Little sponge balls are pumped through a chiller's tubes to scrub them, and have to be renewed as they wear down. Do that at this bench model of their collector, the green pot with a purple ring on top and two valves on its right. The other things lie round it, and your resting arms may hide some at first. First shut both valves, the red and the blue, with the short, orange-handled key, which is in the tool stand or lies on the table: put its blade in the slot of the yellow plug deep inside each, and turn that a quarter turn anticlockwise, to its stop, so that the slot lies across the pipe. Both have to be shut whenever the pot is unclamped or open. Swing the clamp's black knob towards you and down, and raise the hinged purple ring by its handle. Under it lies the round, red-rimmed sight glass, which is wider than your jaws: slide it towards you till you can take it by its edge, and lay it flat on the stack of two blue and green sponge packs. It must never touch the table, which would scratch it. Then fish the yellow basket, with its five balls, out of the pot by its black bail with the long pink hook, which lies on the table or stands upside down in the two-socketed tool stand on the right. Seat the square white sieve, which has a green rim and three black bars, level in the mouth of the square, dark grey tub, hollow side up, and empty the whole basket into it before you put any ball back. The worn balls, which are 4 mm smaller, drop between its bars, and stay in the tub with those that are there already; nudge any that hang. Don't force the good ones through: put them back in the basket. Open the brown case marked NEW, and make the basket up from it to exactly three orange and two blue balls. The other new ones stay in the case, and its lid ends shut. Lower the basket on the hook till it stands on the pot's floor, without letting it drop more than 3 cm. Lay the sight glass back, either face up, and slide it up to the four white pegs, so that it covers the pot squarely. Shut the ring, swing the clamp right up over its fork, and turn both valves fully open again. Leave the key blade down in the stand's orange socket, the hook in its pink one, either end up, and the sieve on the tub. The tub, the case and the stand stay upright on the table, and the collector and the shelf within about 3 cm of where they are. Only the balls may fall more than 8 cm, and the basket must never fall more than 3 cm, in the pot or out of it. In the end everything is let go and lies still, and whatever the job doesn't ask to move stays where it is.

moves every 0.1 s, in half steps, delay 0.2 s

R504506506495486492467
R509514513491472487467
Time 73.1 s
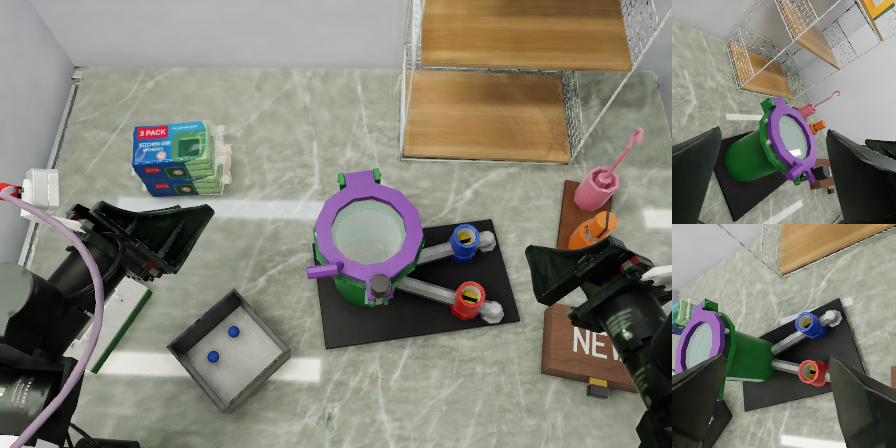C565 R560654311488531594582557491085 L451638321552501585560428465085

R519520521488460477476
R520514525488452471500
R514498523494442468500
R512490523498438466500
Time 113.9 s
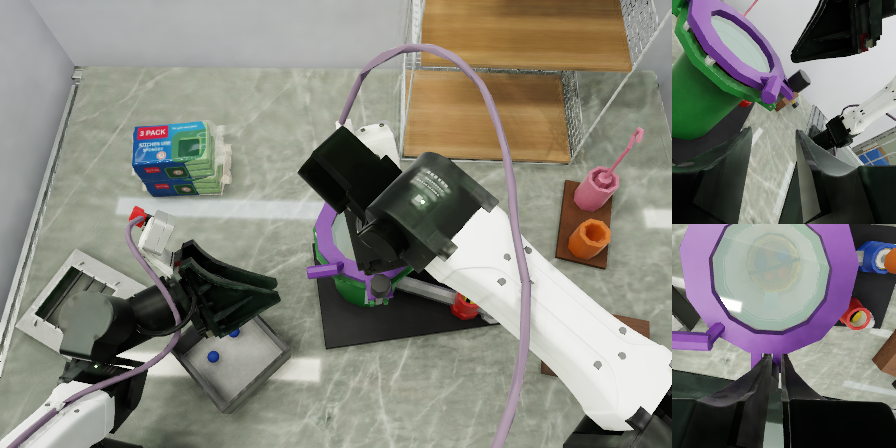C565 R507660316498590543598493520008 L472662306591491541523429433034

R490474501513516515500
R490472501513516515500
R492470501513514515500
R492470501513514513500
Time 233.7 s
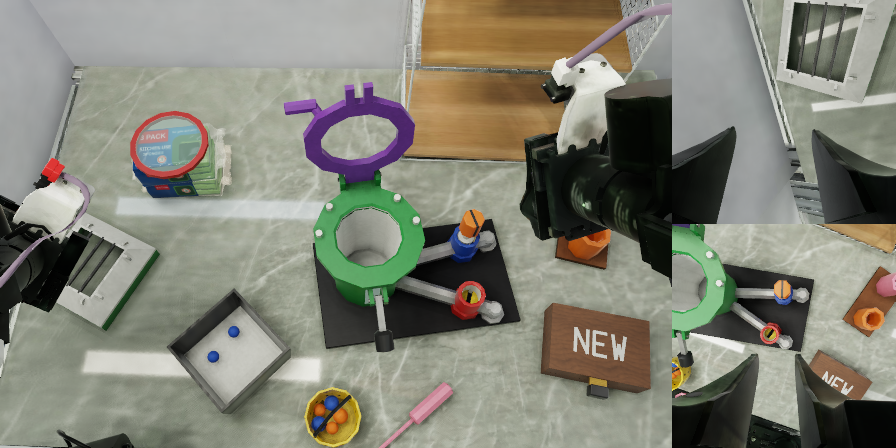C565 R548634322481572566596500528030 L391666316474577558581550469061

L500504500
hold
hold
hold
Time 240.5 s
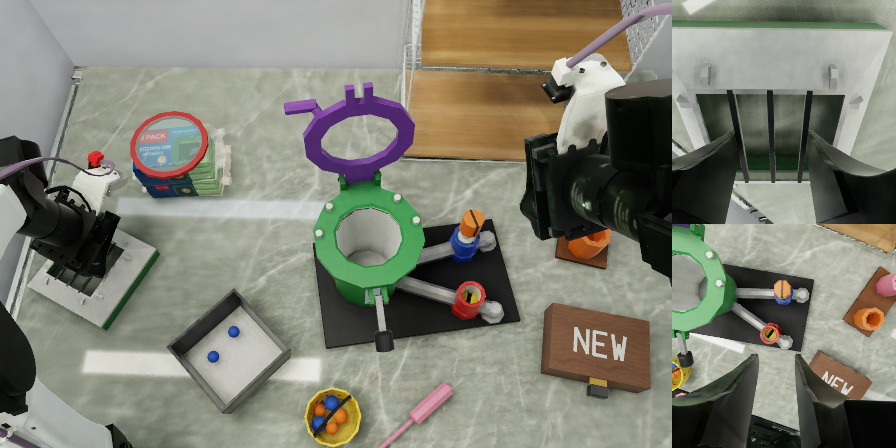C565 R548634322481572567596500528030 L393705332511598519588500453050

L500498500498500500460
hold
hold
hold
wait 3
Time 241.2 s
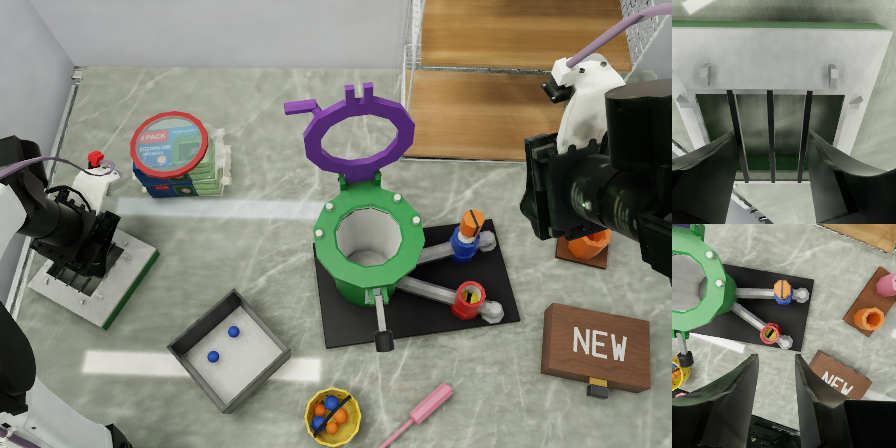C565 R548634322481572567596500528030 L393705332511598519588499453050

hold
hold
L501482492498500500490
L505468484494500498490
L501438492498500500490
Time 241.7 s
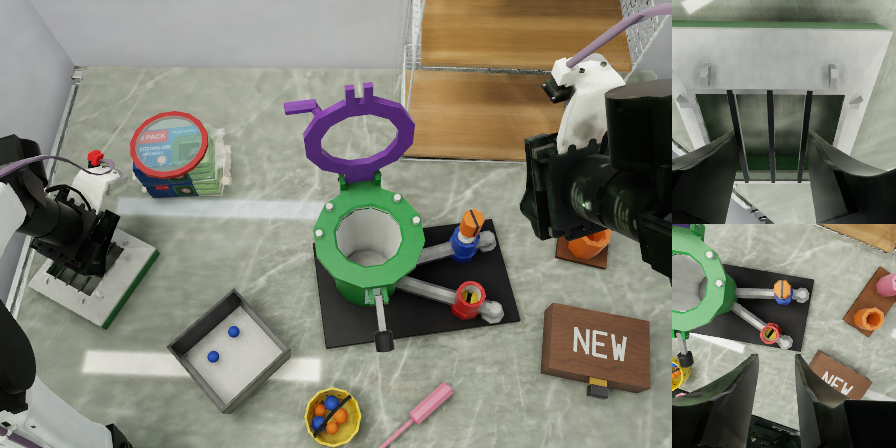C565 R548634322481572567596500528030 L393705332511598519588499453050

L496414506504500502490
L497426508508500503490
L498448502506500504490
L503472490
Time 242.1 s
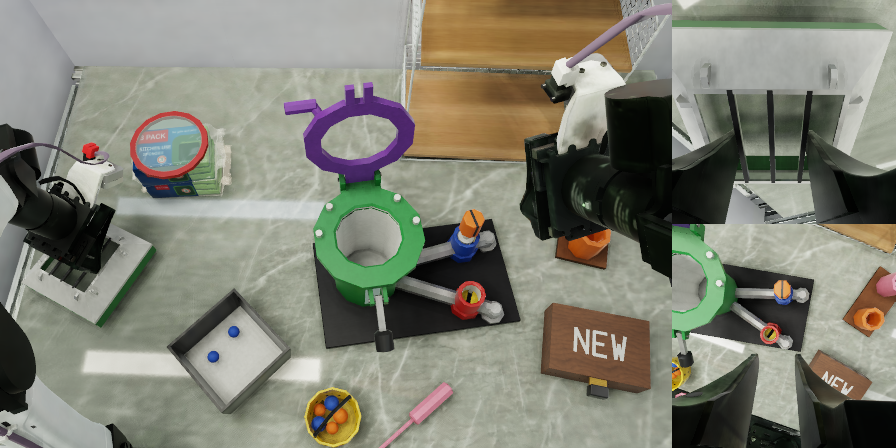C565 R548634322481572567596500528030 L392699333511598517589498453050

L503480488
L500480494
L498480498506500502490
L498480498506500504490
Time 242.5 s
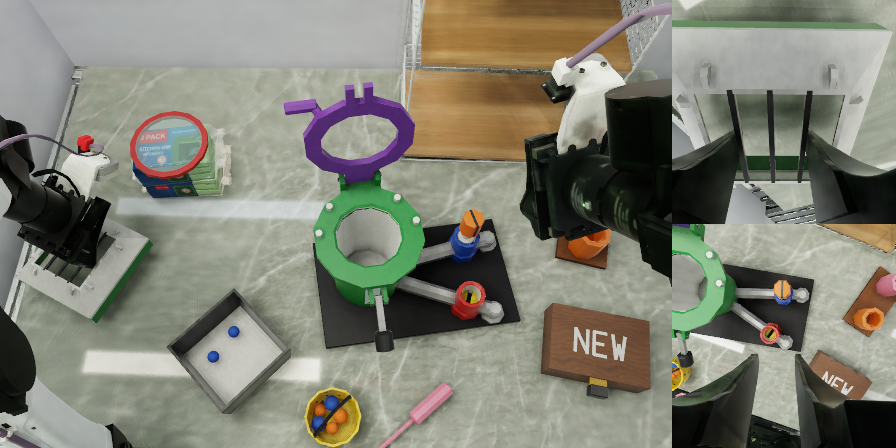C565 R548634322481572567596500528030 L392696332511598517589498454050

L498484500
L500492500
hold
L498508496
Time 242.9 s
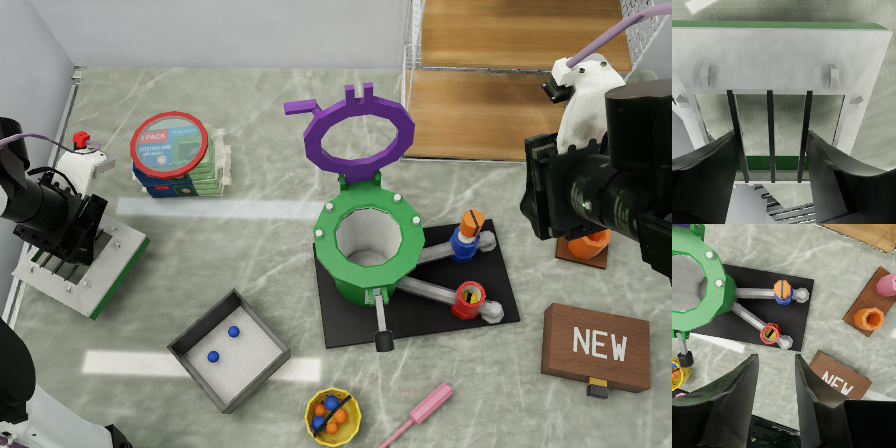C565 R548634322481572567596500528030 L392692333510597521589501454050

L500508498
L500508498
L502508496
L500508496
L500508496
L502508496
L502508496
L502506498
L500504498
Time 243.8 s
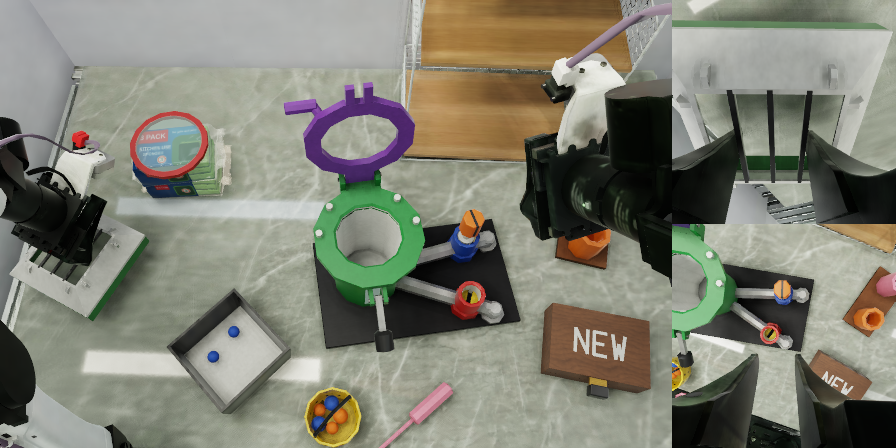C565 R548634322481572567596500528030 L392693332510597520589501454050

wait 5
R484502497497498514500 L526486494497496486490
R468506496494498528500 L549468487496492474490
R468506496494498528500 L551462489498492472490
R460508495492498537500 L567446490500490466490
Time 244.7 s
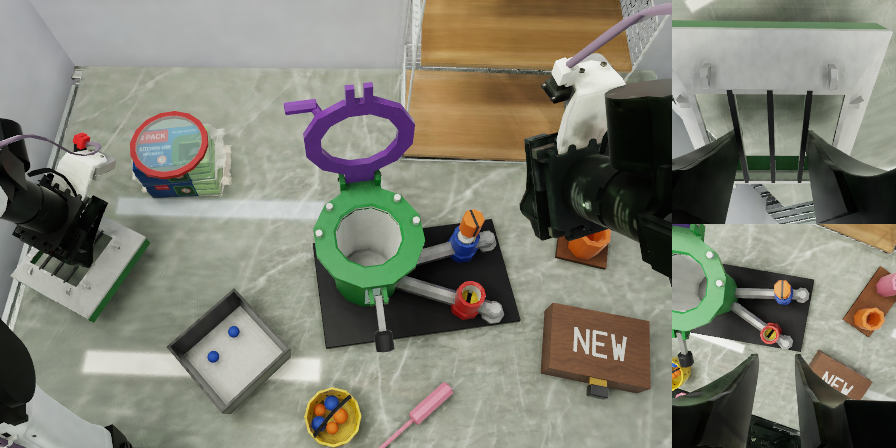C565 R548634322480572566596501528030 L393693331511598518589499454050

R453506493491500541500 L576430495504488462490
R455504493493500541500 L578428495504488462490
R451504493491500543500 L588418492503488458490
R451504493491500547500 L596412490505486456490
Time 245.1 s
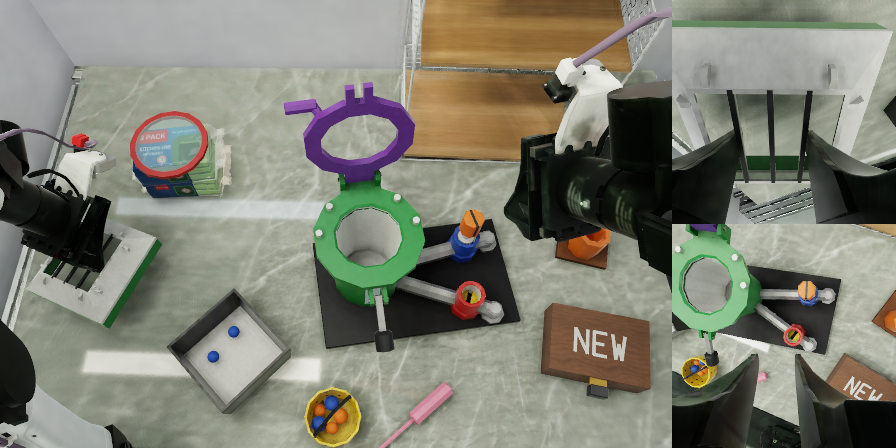C565 R544636321470572563595516527030 L399690328523596514590484460050

R454502495491500543500 L592412490505488458490
R452500495491500547500 L597408488507486455490
R448496495493498547500 L599404487505486454490
R451498493493498545500 L593412488505488456490
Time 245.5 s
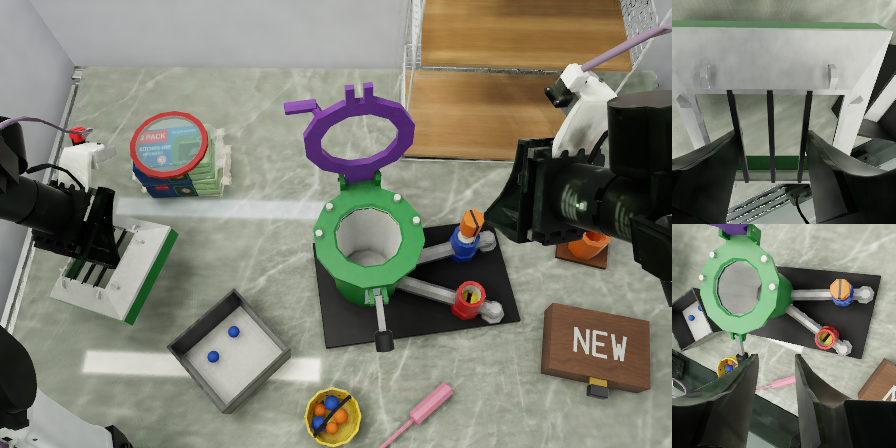C565 R538638320457568560590536525030 L410683326539591514589467467050

R451496493493498547500 L597408486505488454490
R450492495493498549500 L599406486505486452490
R454492495493498545500 L593408486505488454490
R452492495493498547500 L599406484505486452490
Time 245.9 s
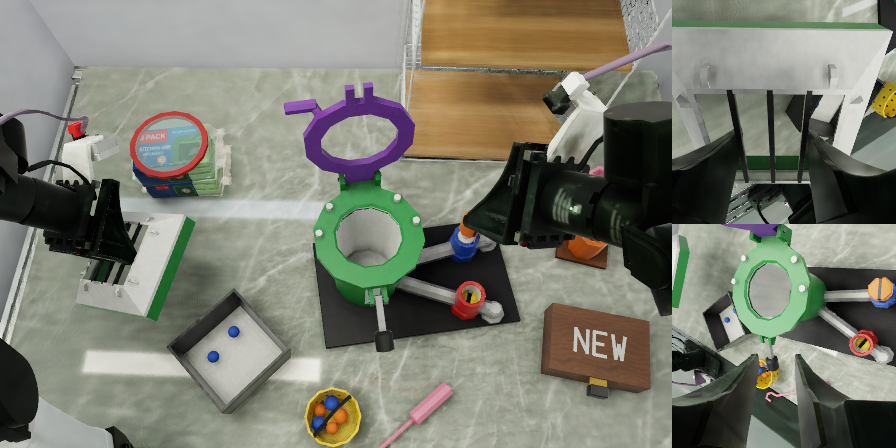C565 R532641319445561557582553522030 L420676324552584515584452474050

R452490495493498547500 L601406479503486450490
R456492495495498544500 L595412480503488452490
R454488495495498544500 L599412476501488448490
R451486493495498548500 L601414475500488446490
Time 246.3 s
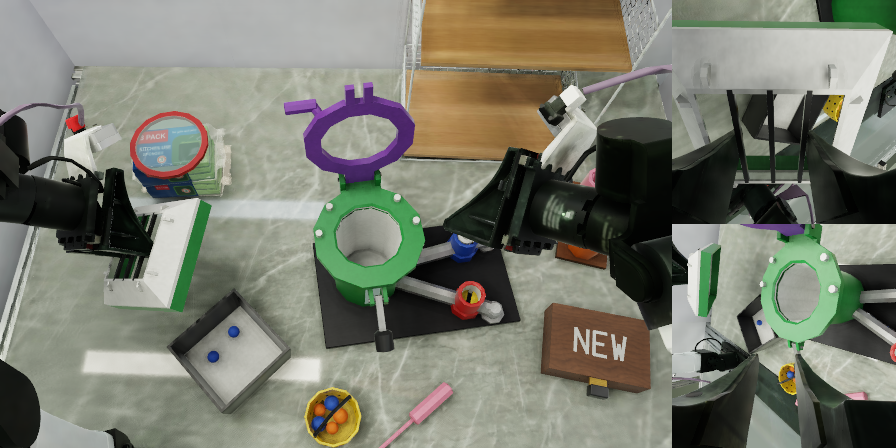C565 R527642319436554555572567518030 L429668322562576519578441479050

R453486493495496544500 L595420478501488448490
R451486491495496546500 L597414480502488446490
R449484491495496546500 L595406486504486446490
R451486489495494544500 L587412488505488448490
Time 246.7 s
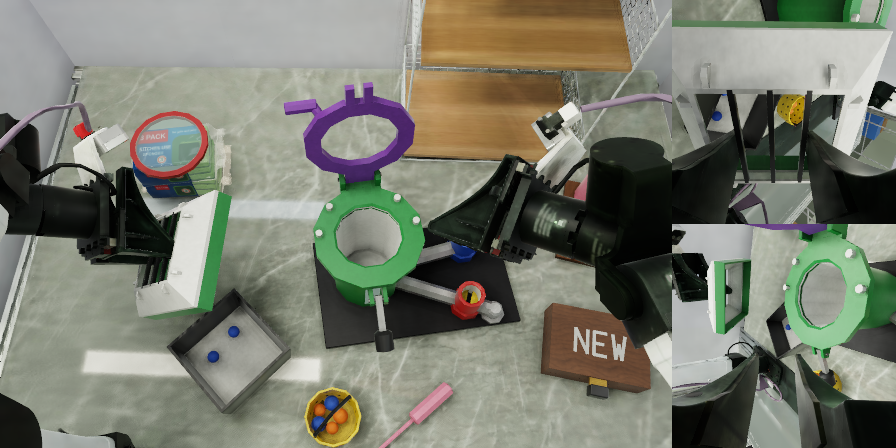C565 R523644319429544555559580513030 L439661318573565521568428488050

R449484487495494546500 L589408488506490445490
R449480487495494548500 L591404488506490443490
R453482487497496544500 L584408491507492447490
R453480485497496546500 L585400488507492447490
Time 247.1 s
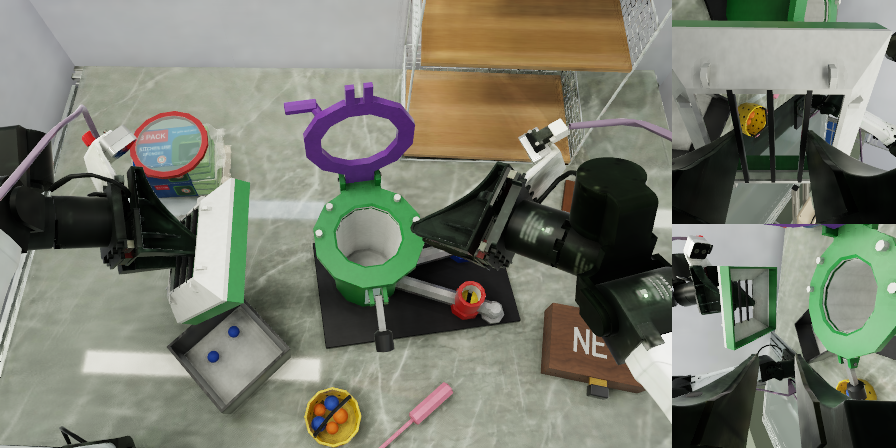C565 R517646318422533554543590508030 L450654315581552526555417495050

R453476487497496548500 L586394490508492445490
R457478487497496544500 L577402489509494449490
R457482487495496542500 L577396487509494447490
R461490491493498541500 L572392491511494449490
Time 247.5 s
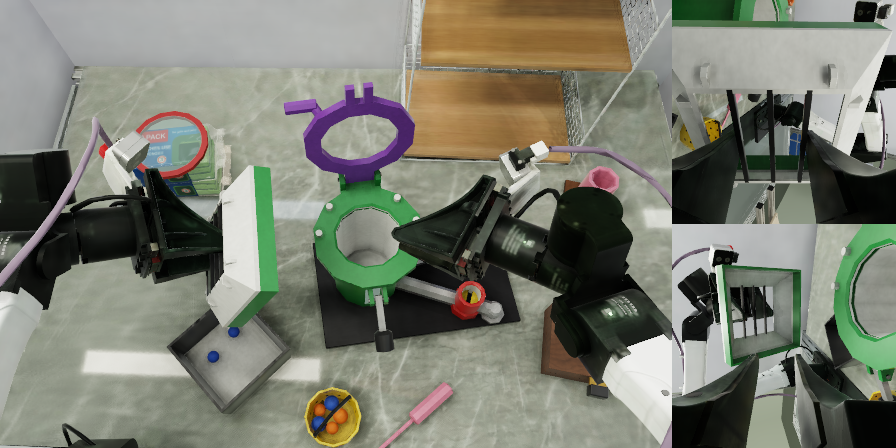C565 R510647316416518552523597503030 L463647312587536533537407503050

R464502494488498537500 L568398492513494453490
R474506498488500527500 L550412495514494465490
R484496501495502518500 L538416500516492469490
R492488503499502512500 L530422502518490473490
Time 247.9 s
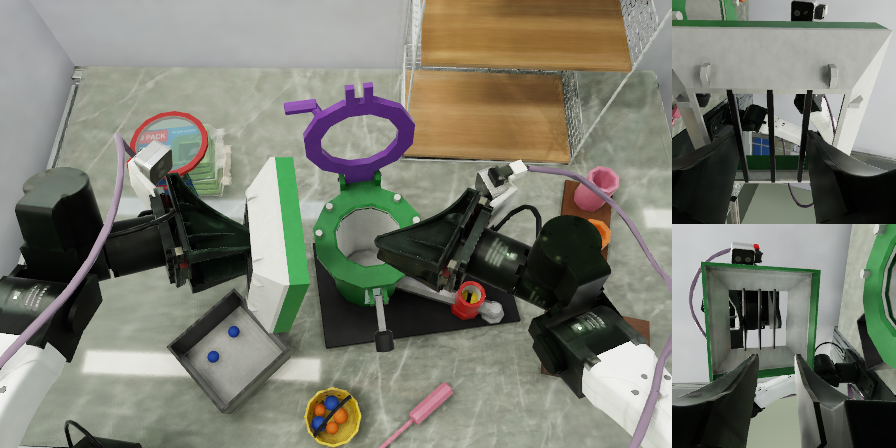C565 R505648315414508550508600499030 L472640310591522534521402507050

R496494500501502508500 L530432498518492475490
R496504498 L528436494519494479490
R496508498 L522436495519494481490
R496510498 L518438495519494481490
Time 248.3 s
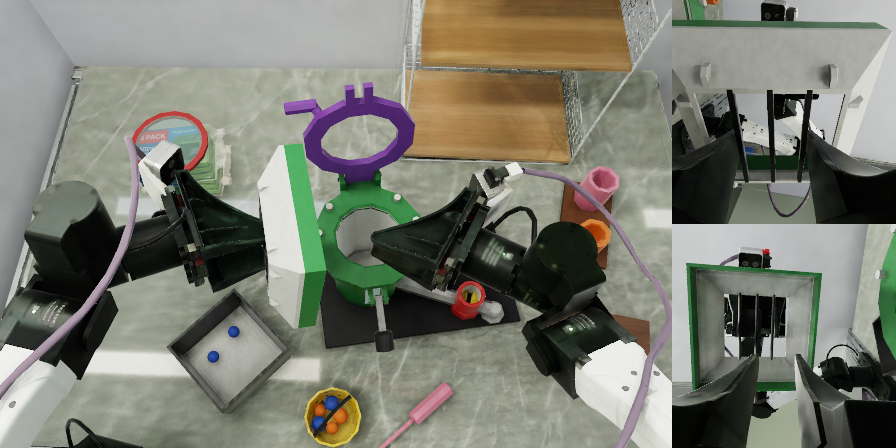C565 R504646315414503550502600499030 L476636310592514537512401509050

R496508500 L518442493519494483490
R498506502 L517444491519496483490
R500504502 L517444489521496483490
L509446491521498485490
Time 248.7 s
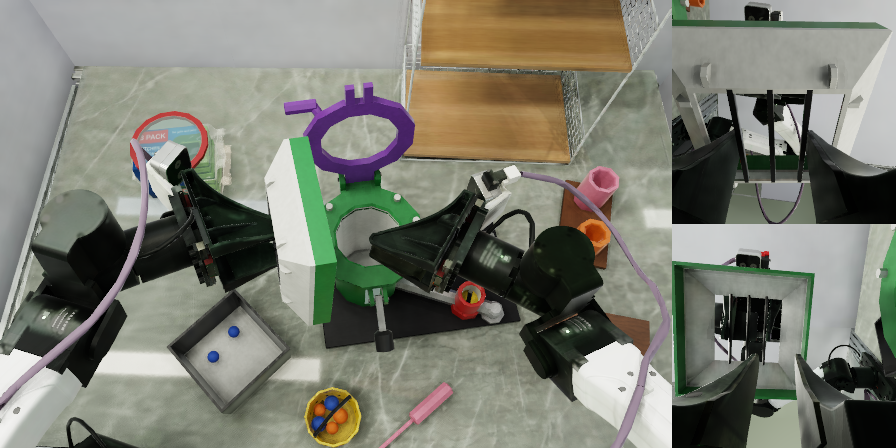C565 R504646315414502551501600498030 L479633310591511540507401510050

L505448492521498487490
L501450492523498488490
L501452492523500488490
L501452490523500490490
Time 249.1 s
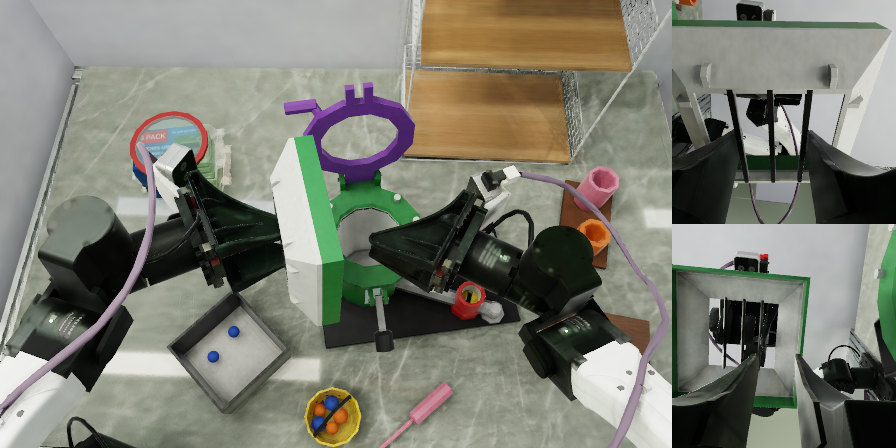C565 R504647315414502551501600498030 L481632309591509541504401511050

L501454490521502491490
L501456490521502491490
L501462492518500493490
L502474496514500495490
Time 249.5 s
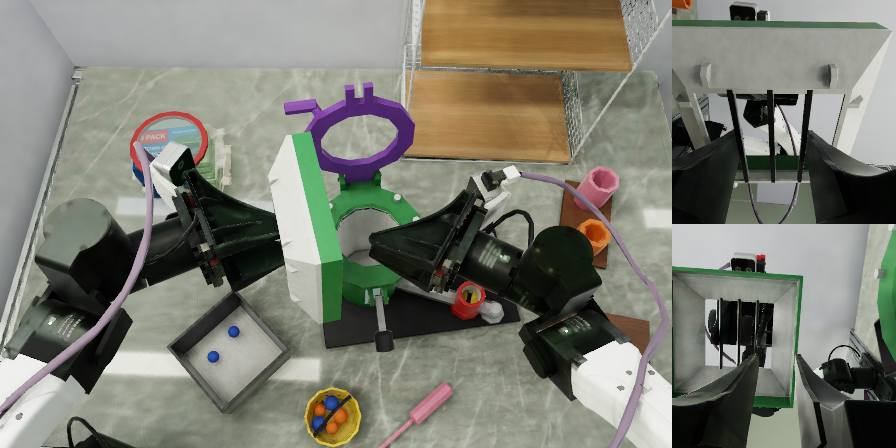C565 R504647315414502551501600498030 L481630309591506541503400508050

L502484500508500497490
L500492504
L500498504
L500500504
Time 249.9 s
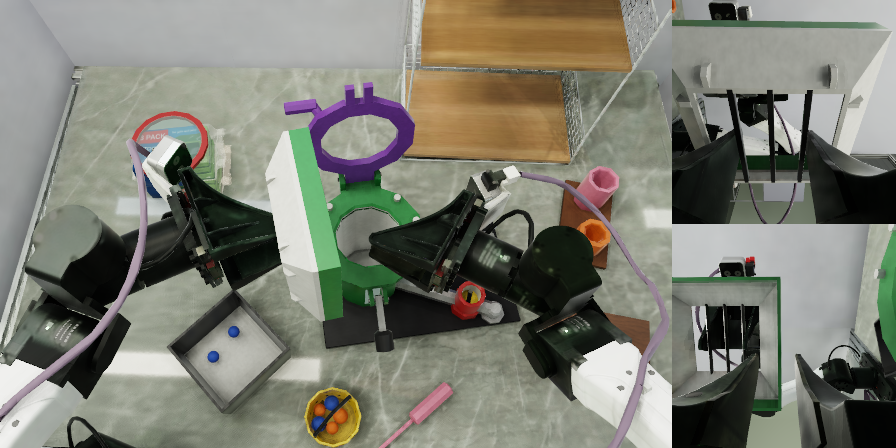C565 R504647315414502551501600498030 L481626308591500541500400501050

L500502504
L500502504
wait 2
R488498501502502500500
R478496503502504500500
R466496502
R462492506504504500500
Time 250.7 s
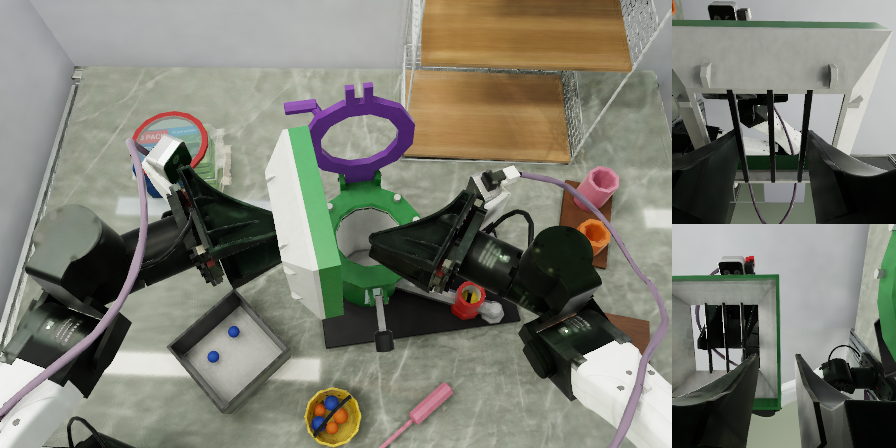C565 R503647314414502550501600497030 L481627308591500541500400501050

R462488506506506502500
R462478508508506501500
R472470508512506503500
R475464510512504503500
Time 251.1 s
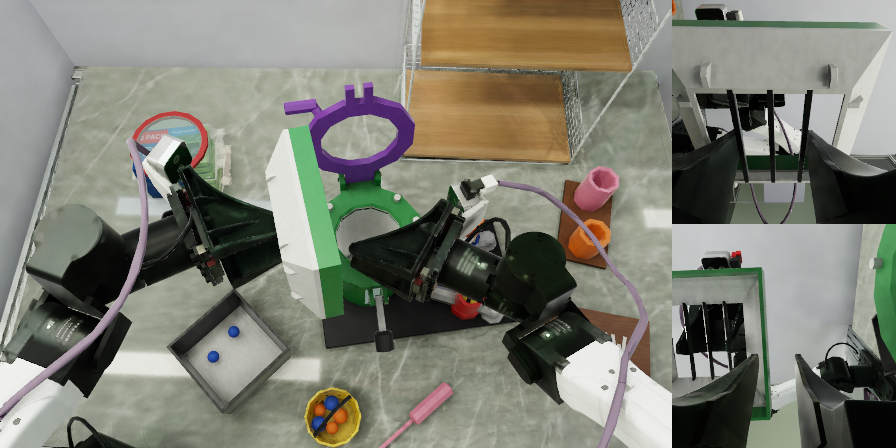C565 R497650313413506550503600494030 L481627308591500541500400501050

R479464509512504505500
R477466510512504503500
R480468507512504503500
R482466507512502505500
